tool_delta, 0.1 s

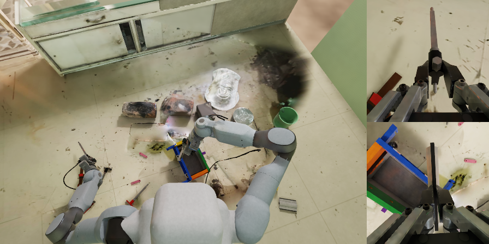R 23 1196 340, -32 94 -13, -90 -26 37, 5. L -648 1410 349, -48 66 58, 76 -1 64, 19. Camera 1509, 2 91 41, 100 -2 0

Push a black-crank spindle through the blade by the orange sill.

R500500500500500500495 L481519473489501508486
